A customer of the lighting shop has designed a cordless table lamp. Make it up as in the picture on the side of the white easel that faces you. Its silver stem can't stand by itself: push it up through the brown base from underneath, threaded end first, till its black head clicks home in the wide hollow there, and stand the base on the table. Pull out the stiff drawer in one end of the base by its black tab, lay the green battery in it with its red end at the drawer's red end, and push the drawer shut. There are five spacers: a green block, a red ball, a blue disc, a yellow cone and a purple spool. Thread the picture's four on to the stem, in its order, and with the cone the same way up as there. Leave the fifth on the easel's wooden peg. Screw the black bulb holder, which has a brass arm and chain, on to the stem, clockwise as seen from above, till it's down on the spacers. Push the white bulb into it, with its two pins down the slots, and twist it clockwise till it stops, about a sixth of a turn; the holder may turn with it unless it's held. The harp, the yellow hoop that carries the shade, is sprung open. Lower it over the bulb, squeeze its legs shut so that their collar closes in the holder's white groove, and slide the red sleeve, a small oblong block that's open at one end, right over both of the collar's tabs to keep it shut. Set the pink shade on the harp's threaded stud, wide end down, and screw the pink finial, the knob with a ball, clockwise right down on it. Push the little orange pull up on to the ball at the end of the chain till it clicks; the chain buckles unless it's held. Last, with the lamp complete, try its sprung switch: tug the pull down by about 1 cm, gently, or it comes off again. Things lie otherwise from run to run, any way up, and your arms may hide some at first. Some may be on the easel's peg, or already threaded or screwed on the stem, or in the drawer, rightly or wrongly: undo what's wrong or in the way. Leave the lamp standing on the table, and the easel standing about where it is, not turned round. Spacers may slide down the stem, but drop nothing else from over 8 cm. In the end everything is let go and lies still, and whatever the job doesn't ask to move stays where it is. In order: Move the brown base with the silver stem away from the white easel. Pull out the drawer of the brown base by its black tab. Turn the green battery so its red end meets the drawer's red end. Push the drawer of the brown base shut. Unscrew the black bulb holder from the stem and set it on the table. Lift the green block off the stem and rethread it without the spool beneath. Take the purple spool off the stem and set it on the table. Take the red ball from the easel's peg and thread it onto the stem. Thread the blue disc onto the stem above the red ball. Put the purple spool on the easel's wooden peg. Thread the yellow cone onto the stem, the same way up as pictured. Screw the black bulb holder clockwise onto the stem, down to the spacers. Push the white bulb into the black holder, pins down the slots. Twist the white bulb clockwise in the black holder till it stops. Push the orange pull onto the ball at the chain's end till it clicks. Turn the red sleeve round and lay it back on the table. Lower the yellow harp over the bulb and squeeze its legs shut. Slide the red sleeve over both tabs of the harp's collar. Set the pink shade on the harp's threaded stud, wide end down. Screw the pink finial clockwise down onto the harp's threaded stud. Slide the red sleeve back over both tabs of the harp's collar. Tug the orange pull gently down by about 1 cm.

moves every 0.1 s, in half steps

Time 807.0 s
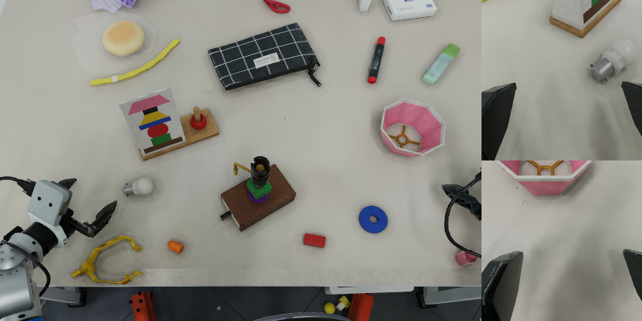C564 R600658316471568568590494544083e590626248 L437659313540542581588505453083e438638234

L510462499500504500500
L523424496500506500500
L549438493500514498500
L569476492498520496500
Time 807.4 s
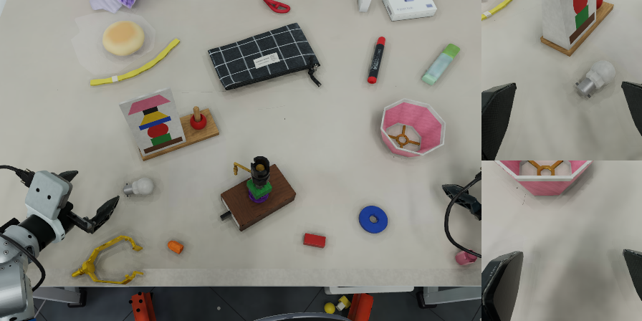C564 R600658316471568568590494544083e590626248 L442651312545543579585505448083e436635233

L581506491498522496500
L588516490498524498500
L588516488498524498500
L586516487498524498500
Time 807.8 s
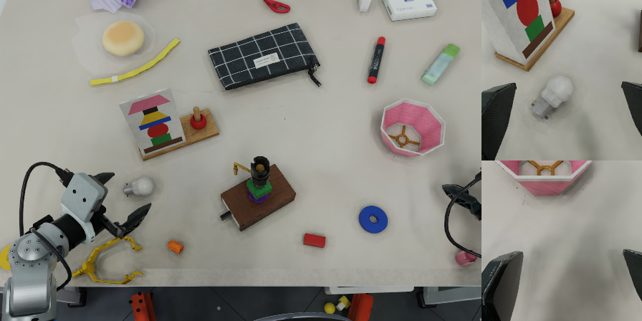C564 R600658316471568568590494544083e590626248 L457653311556542571577503437083e438638233

L586518485496524498500
L586516485498524498500
L586514487498524500500
L586514485500524500500
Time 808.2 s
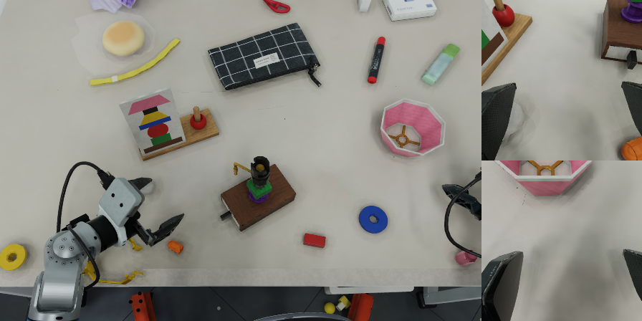C564 R600658316471568568590494544083e590626248 L472656308567542561567501426083e440640234

L586514485500524500500
L582514485500522500500
L557508490500514500500
L547508489498512500500
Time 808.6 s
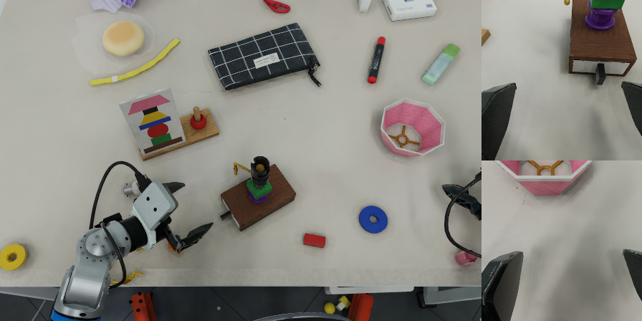C564 R600658316471568568590494544083e590626248 L484658306573542553559501419083e443642236

L541506490500510500500
L543504493500512500500
L537504494500510500500
L531504495500508500500
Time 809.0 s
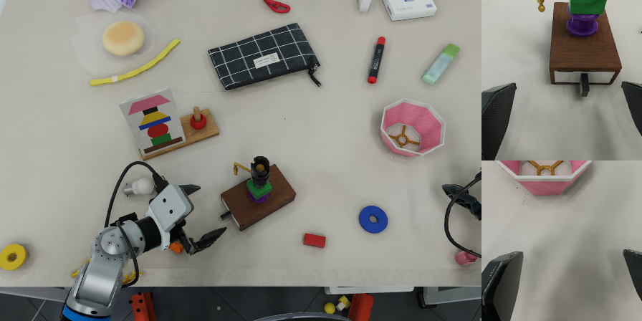C564 R600658316471568568590494544083e590626248 L490659304576542549554500416083e444643238

L525504495
L523500496500506500500
L523500496
L523500496500506500500
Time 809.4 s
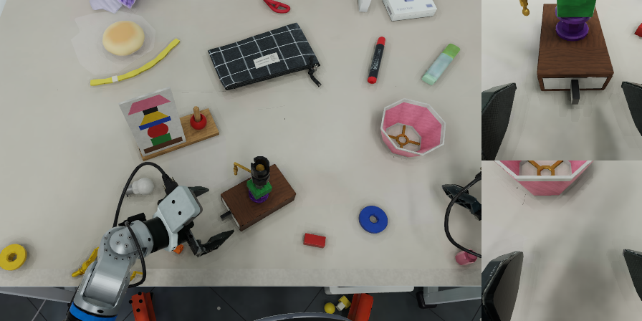C564 R600658316471568568590494544083e590626248 L493659303578543546551500414083e445643239

L523502496
L514500500
L510498501
L506496501
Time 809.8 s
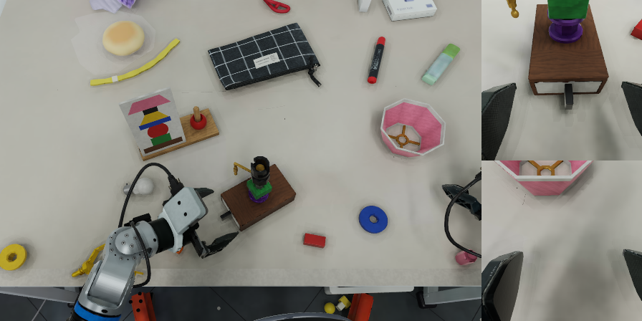C564 R600658316471568568590494544083e590626248 L495660303578543545550500414083e445644239

L506496501
L506496501
L504498502
L504498502
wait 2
L523510513
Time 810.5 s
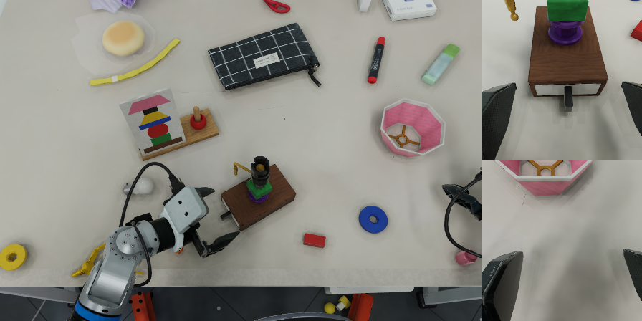C564 R600658316471568568590494544083e590626248 L496660303578542545550500413083e446644240

L544520525502500498500
L555530530
L549532528
L532524518
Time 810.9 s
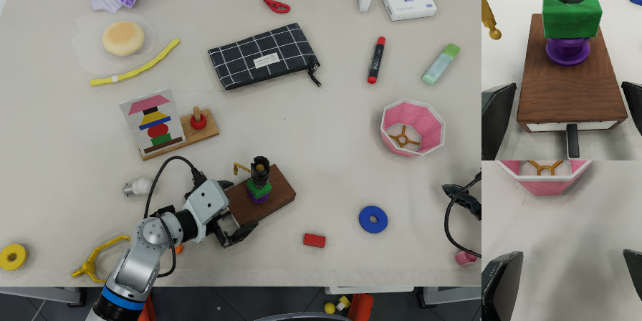C564 R600658316471568568590494544083e590626248 L504663308579541546550500413083e452646244

L523518513
L521514512
L519508508
L510504503
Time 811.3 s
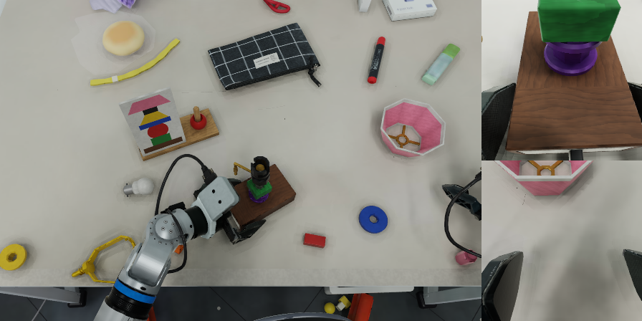C564 R600658316471568568590494544083e590626248 L507666310578542546550500414083e454647246

L504500500502500500460
L504498500502500500460
L504498500502500500460
L504498500502500500460
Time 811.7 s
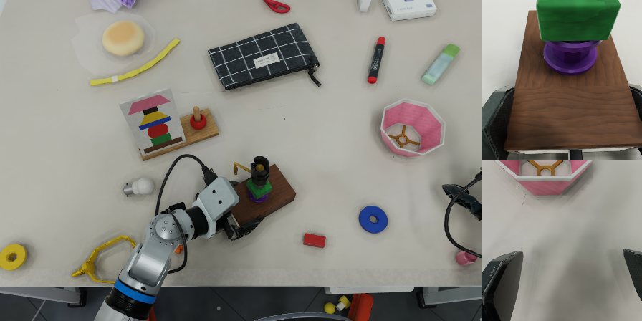C564 R600658316471568568590494544083e590626248 L507666310578542546550500414070e454647246

L504498500502500500460
L504472500
L504446500
L504450500
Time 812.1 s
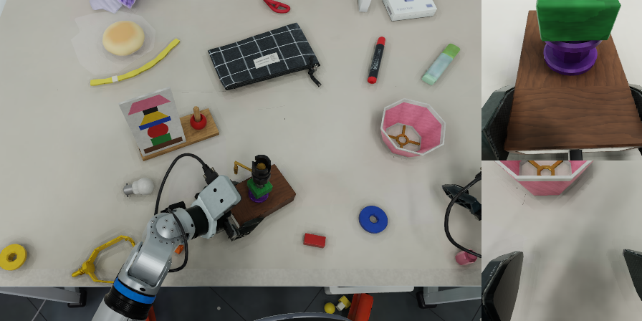C564 R600658316471568568590494544083e590626248 L507664309577545546551500414070e454646247

L506458503505500494490
L506474505507502495490
L504478504507502495490
L504478504507502495490
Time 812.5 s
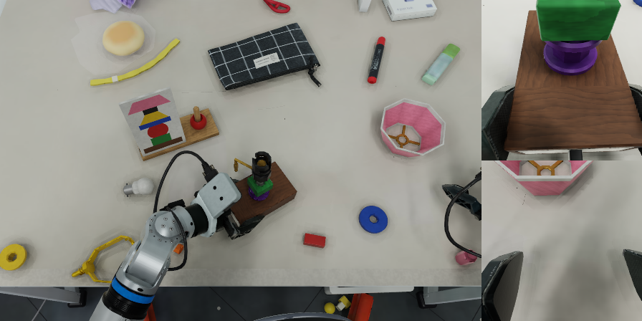C564 R600658316471568568590494544083e590626248 L507662309577545546551500414070e454646248

L504478504507502495490
L504480504507502495490
L504480504507502495490
L506480505507502495490
L504482502505502494490
L504482502504502496490
L504482502504502496490
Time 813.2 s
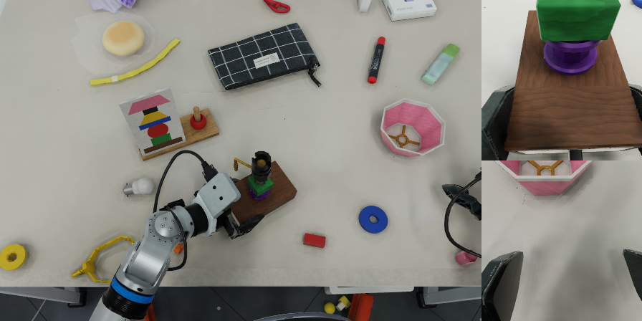C564 R600658316471568568590494544083e590626248 L507662309577545546552500414070e454646248

L504482504504502496490
L506480505507502495490
L506480505507502495490
L506480505507502495490
L506480505507502495490
L506480505507502495490
L506480505507502495490
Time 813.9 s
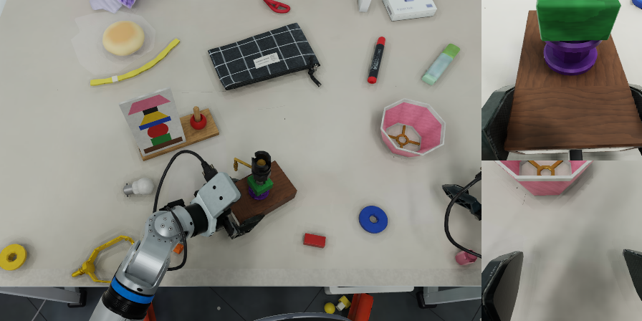C564 R600658316471568568590494544083e590626248 L507662310577544546551500414070e454646248

L504482502504502496490
L504488502
L502492500
L502496500
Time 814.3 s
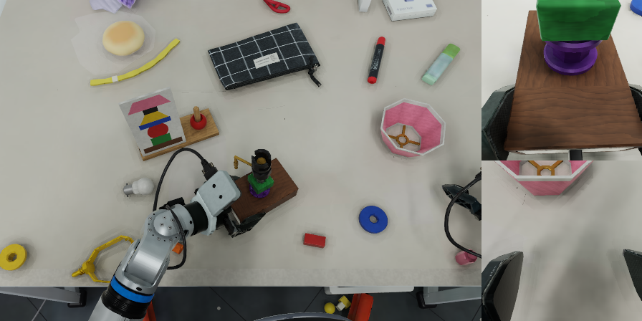C564 R600658316471568568590494544083e590626248 L507660310578543546551500414070e453646247

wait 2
R494472499500496500500 L495500469502510498490
R488444499500492502500 L490502441502518498490
R484430498500490502500 L488502424504522498490
R468454497501484508500 L492500423504524498490
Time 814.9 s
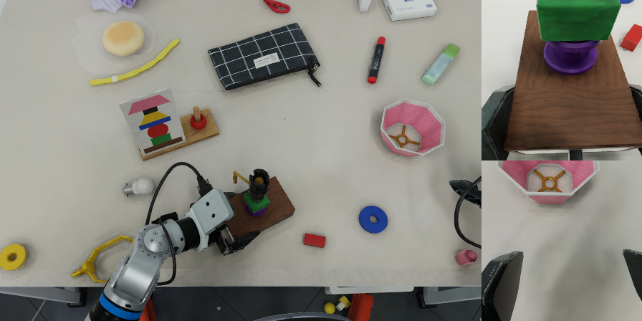C564 R599650316470569566588494547083e591622248 L505661301581542540544501410070e449646241

R456480495503478510500 L493500419502524498490
R450494497503472510500 L491504417500524498490
R440500493503466510500 L496502445500516498490
R431506490503460512500 L499498476500508498490
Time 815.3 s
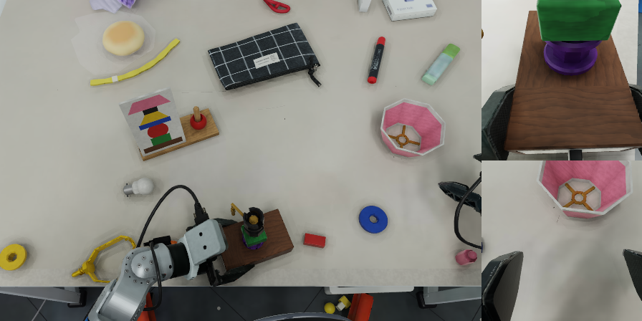C564 R591649315455566560579498561083e591622248 L504662289586542530532501405070e445645234

R425508486502458514500 L500498496
R421504485504456515500 L498502496
R421506483503456512500 L498502496
R419506483505454513500 L498502496
